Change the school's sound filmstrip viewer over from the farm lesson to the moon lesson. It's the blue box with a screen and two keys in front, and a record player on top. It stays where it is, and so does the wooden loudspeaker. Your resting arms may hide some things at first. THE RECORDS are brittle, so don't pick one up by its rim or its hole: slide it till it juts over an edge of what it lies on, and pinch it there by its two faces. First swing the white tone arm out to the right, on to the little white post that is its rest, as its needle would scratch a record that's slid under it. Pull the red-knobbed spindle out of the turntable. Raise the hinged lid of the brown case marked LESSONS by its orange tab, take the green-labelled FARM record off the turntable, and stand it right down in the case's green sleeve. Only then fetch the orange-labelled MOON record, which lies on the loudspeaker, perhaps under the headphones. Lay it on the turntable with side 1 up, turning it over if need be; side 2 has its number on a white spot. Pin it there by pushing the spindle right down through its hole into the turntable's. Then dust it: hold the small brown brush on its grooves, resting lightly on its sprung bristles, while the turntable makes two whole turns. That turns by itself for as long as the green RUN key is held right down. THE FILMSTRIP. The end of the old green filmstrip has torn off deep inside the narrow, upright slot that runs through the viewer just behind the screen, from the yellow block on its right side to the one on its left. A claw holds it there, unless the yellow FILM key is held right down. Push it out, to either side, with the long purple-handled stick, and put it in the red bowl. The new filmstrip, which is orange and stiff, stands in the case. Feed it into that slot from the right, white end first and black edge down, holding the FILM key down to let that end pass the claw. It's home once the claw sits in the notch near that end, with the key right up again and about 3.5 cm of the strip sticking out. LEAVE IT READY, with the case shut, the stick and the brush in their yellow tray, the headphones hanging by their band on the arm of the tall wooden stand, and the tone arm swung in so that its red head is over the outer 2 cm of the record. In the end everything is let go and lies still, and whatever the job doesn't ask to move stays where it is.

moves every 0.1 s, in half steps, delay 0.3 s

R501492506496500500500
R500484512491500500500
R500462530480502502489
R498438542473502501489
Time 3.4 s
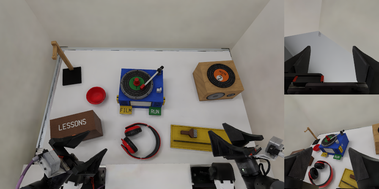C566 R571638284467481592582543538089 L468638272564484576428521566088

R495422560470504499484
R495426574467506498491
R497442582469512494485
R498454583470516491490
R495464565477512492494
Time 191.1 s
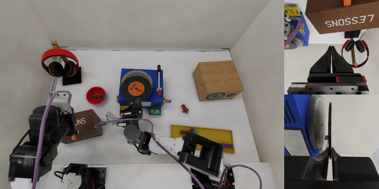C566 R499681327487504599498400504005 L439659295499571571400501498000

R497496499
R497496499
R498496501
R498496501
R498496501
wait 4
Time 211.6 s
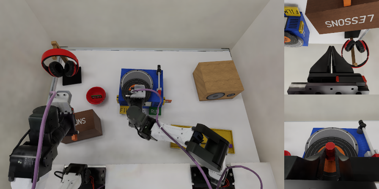C566 R498679343501503600600500499020 L439659295499571571400501498000

R491498525
R491498525
R490498524
R491498521
R492498518
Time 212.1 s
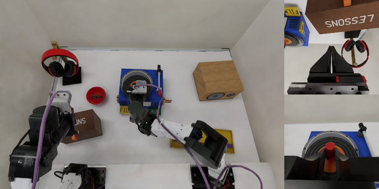C566 R499679347502503600600501498020 L439659295499571571400501498000

R492498514
R492498511
R491498509
R491498509
R492498507
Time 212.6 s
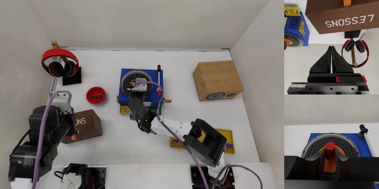C566 R499679350502503600600502498020 L439659295499571571400501498000

R495498503
hold
hold
hold
hold
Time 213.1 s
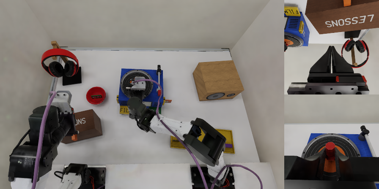C566 R498679351502504600600499498020 L439659295499571571400501498000

R498498501
R498500501
R497500506
R497500511
R499500514
R500500516
R502500512
R503502510
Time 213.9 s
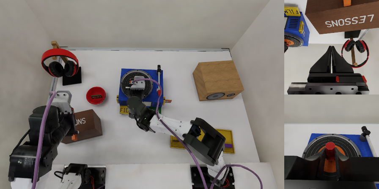C566 R498679352501504600600499499020 L439659295499571571400501498000

R503500505
R502498503
R501496502
R501494502
R501494502
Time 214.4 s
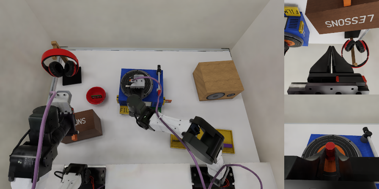C566 R498680354501505600600498500020 L439659295499571571400501498000

R501494502
R501496502
R501494502
R501494502
R501496502
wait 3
R502500499
R502502499
R500506500
R499512498
R499516498
R501520497
R500520496
R498522497
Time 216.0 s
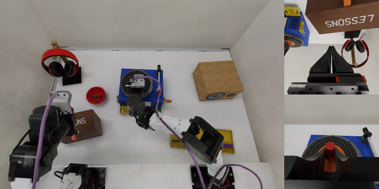C566 R498679354501504600600499499020 L439659295499571571400501498000

R497522495
R497522495
R497522495
R497522495
R497522495
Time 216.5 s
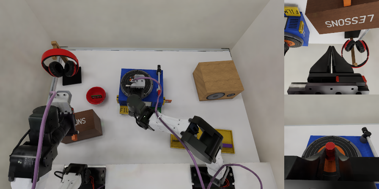C566 R498679354503503600600500497020 L439659295499571571400501498000

R497522495
R497522495
R497522495
R498522497
R496520497497498495490
R496520497496498493490
R496520497496498493490
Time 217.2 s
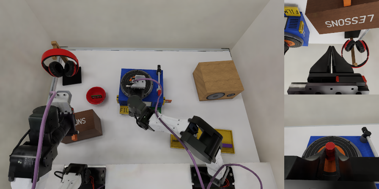C566 R498679354503502600600502497020 L439659295499571571400501498000

R496520497494498494490
R496520497495498496490
R496520497495498496490
R496520497495498496490
R496520497495498496490
R496518497495498496490
R496518497494498494490
R496514497495498496490
R496510497495498496490
R496510497495498496490
R496508497495498496490
R496508497495498496490
R496508497495498496490
R496508497495498496490
R496508497495498496490
R496508497495498496490
R496508497495498496490
R496508497495498496490
R496508497495498496490
R496508497495498496490
R496508497495498496490
R496508497495498496490
R496508497495498496490
R496508497495498496490
R496508497495498496490
R496508497495498496490
R496508497495498496490
R496508497495498496490
R496508497495498496490
R496508497495498496490
R496508497495498496490
R496508497495498496490
R498506497495498496490
R498506497495498496490
R502502495495498496490
R504500495495498496490
R504498495495498496490
R506498494495498496490
R506498494495498496490
R506498494495498496490
R504496495495498496490
R504496495495498496490
R504496495495498496490
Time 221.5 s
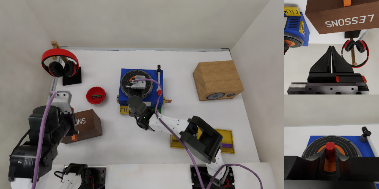C566 R498680354503502600600501497020 L439659295499571571400501498000

R504496495495498496490
R504496495495498496490
R504496495495498496490
R504494495495498496490
R504494495495498496490
R504494495
R504494495
R504494495
R504496495
R504496495
R503502496
R503506496
R503510496
R501514497
R501516497
R501518497
R501518497
R501518497
R501516497
R501516497
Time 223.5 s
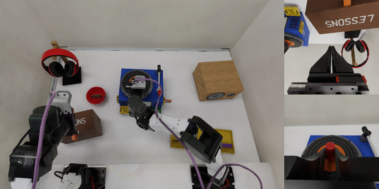C566 R498680354503502600600501497020 L439659295499571571400501498000

R501516497
R501516497
R501516497
R501516497
R501516497
R501516497
R501516497
R501516497
R501516497
R501516497
R503514496
R505512497
R506508494
R507506496
R507504496
R507492496
R507492496
R507492496
R507492496
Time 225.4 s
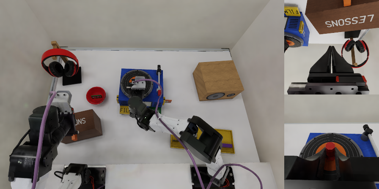C566 R498682354501503600600500499020 L439659295499571571400501498000

R507492496
R508492498
R508492498
R508492498
R508492498
R507492496
R505494497
R506494499
R507494501
R507494501
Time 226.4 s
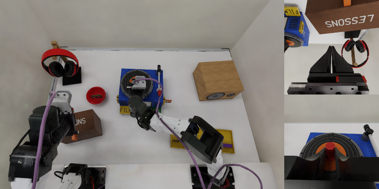C566 R498682354500504600600500500020 L439659295499571571400501498000

R507494501
R507494501
R506494499
R506494499
R507494501
R506496499
R504498500
R504502500
R503506501
R502508499
R502510499
R502510499
R502510499
R502508499
R502508499
R503504501502504499514
R503502501502504499514
R502502499502504499522
R490496503502496503511
R487492498503494505507
R482488492503492505500
R481474474501490506500
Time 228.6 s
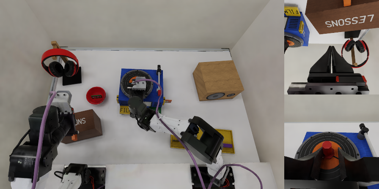C566 R501683353505504600600497496039 L439659295499571571400501498000

R482458460502490508500
R485442449495488507500
R485426449488488511500
R482414455479484516500
R484414459469484519500
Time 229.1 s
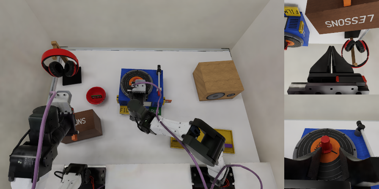C566 R502683348506506600600493494043 L439659295499571571400501498000

R493422463461478512500
R500432463455474505500
R532462459447462483500
R557482459443454468500
R584506458439446456500
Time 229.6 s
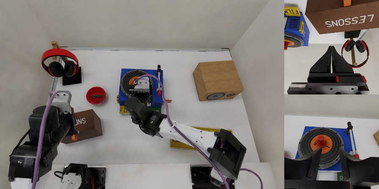C566 R506669339505520598599489497043 L439659295499571571400501498000

R593516453439438452500
R587528438437430453500
R582542425434426455500
R577558412429422459500
R570568404427420463500
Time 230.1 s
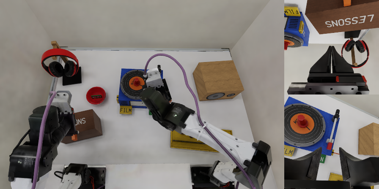C566 R525665332498549587591464522043 L439659295499571571400501498000

R563572394422418475500
R553570386420418483500
R541568381417420496500
R531566378416422505500
R517568390425432509500
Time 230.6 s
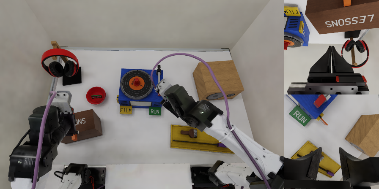C566 R547675318493581558560457567043 L439659295499571571400501498000

R507570405435442511500
R497574429453454506500
R492578452468466500500
R491580471477476496500
R487582484484480493500
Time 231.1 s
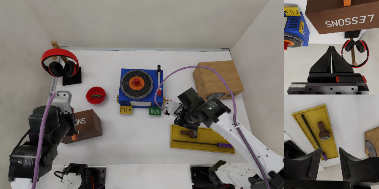C566 R561688299493599515525487596043 L439659295499571571400501498000

R477568496490486499500
R472552507495490503500
R466530512499496510500
R463518511499500514500
R461514508498502517500
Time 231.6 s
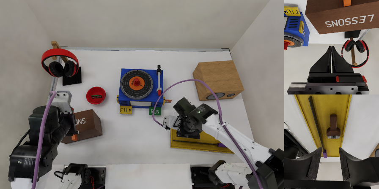C566 R567702291506600501509499600043 L439659295499571571400501498000

R463512504495504516500
R463512503495504516500
R463510503494504517500
R464510502495504516500
R468506500494504515500
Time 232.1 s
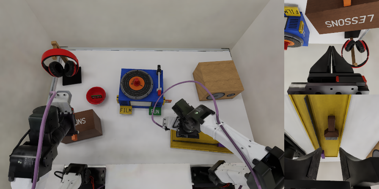C566 R567704293508600503507497600043 L439659295499571571400501498000

R474500498496504514500
R481498499497504511500
R487494501499502507500
R492494502
R497494504
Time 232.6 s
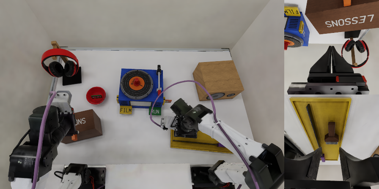C566 R564706293503600501507499600043 L439659295499571571400501498000

R501496502
hold
hold
hold
hold
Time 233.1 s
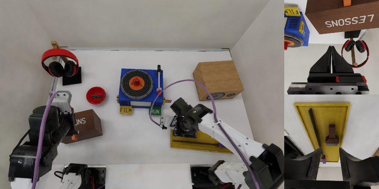C566 R562705293500600500508500600043 L439659295499571571400501498000

hold
R503504501
R503510501
R503528501
R503544501
R505558497
R508564493
R508554493
R507548496
R506542494
R508542493
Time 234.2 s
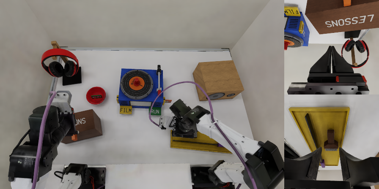C566 R562710293499600501508499600043 L439659295499571571400501498000

R510536490495500496500
R510534490495500496500
R512534489495500496500
R513538486495500496500
R513536486494500494500
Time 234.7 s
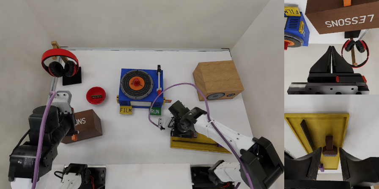C566 R561715294499600502508498600043 L439659295499571571400501498000

R513534486495500496500
R512528489495500496500
R513524486495500496500
R513522486494500494500
R515520485494500494500
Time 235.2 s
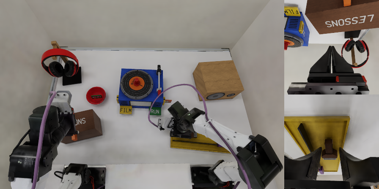C566 R561717295499600503508498600043 L439659295499571571400501498000

R515520485494500494500
R515518485494500494500
R513516486495500496500
R509510491
R505504497
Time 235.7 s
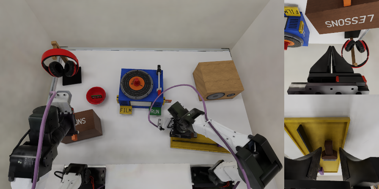C566 R561719294499600502508498600043 L439659295499571571400501498000

hold
hold
hold
R502500499500500500460
R502500499500500500460
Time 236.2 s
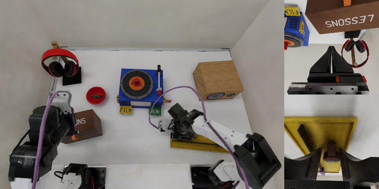C566 R562720293500600500508500600043 L439659295499571571400501498000

R500500500500500500472
R500498500500498500483
R500498500500498500483
R500498500500500500484
hold
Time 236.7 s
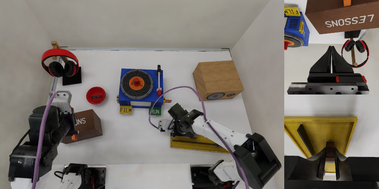C566 R562720293500600500508500600018 L439659295499571571400501498000

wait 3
R500492500
R500484500
R499460503501500502490
R497438504503502505490
R493406508505508518490
R487386514508512530490
R487376514506518540490
R487376510505522545490
R478380514507522549490 L510504506502508503500
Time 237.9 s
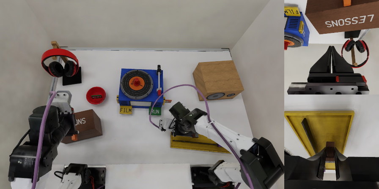C566 R562714293498600502510498600018 L439659295499571571400501498000

R468380520510520551490 L522510511504516507500
R448380547522522552490 L549524523509540516500
R431380570532526553490 L572538535514560524500
R418380591540528556490 L590544539523574533500
R409376612546530559490 L598542541531580535500
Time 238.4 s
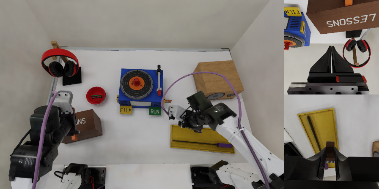C566 R561692298474596513524494597018 L441660296502571571400500502000

R402368628551532563490 L609536536538582536500
R397358635553530567490 L613532531542582534500
R388360640550528570490 L620528532544578533500
R384364645550526573490 L622526535545576532500
R376376647545522578490 L628528550544568533500
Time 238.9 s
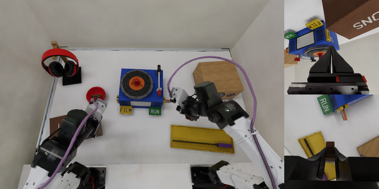C566 R550676313456582537543483589017 L460672299526567570415482549000

R370378645546520582490 L635530562542562534500
R371390643545516585490 L642534566542556534500
R372398635544512588490 L644538562543554531500
R382420618543508581490 L643542547543552529500
R395442599539506574490 L641538536546552525500
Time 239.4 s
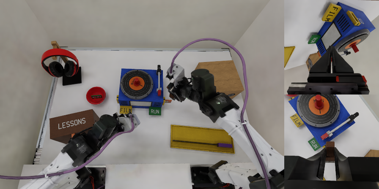C566 R533665336442554560564484576017 L484682303545563563454456577000

R411456579538504561490 L633540525546548520500
R425456567540504551490 L624540521542546518500
R443456554539504542490 L598526528535532510500
R456458545537504537490 L577512535529522502500
R470468533530504529490 L561498544523512496500
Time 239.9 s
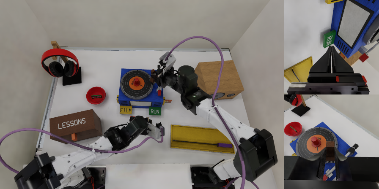C566 R516666355433524570572498570018 L509699308551565556495437578000

R479478523524504523490 L558488550519506489500
R484476516520502519490 L551490551515504490500
R486474512518502515490 L546496550510502490500
R489468509515502515490 L535496542509500491500
R491466505514500513490 L528490535507500492500
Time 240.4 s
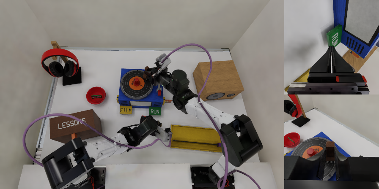C566 R510670361432510573573499568018 L520709312554563555509430571000

R490466503514500513490 L523484521507502492500
R492468502511500512490 L520478516507502492500
R492470502511500512490 L517478514505502493500
R492472502510500510490 L514480513506502494500
R492474502509500509490 L514482513504502495500
